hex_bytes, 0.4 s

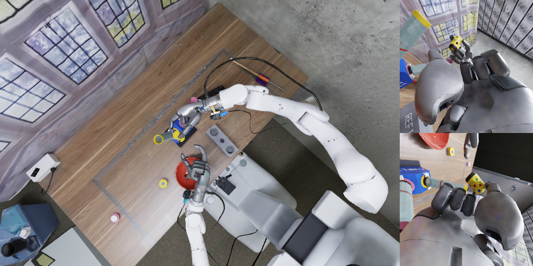R -86 806 136, -38 22 -90, 70 -57 -43, 28, tips -47 -143 236, -46 -183 236, -17 -140 135, 2 -140 134, 18 -144 125. L -44 860 68, -66 -33 67, 71 -57 42, 68, tips -70 126 230, -68 206 229, -28 144 137, -6 147 132, 11 152 128. Camera 1123, 0 98 17, 100 0 0

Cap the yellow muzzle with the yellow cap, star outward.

6BE6B095C96AA0358CFFF80080080080080080080080080080080080080080080084B60B7B5B8D75374E446800800800800800800800800800800800800800800800
